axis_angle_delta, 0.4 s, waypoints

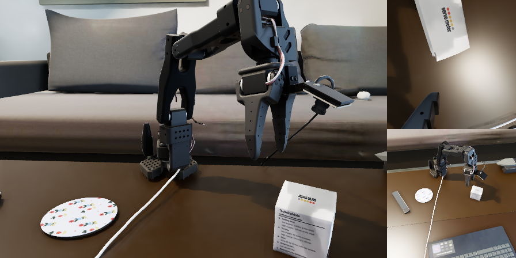R 191 145 123, 18 13 -98, 73 -69 4, 46. Camera 502 69 220, -97 -4 -25, -4 100 0

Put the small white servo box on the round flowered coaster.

position: -0.2 4.4 -1.6; rotation: 0.01 -0.04 1.00 7.6; gripper: 6.5
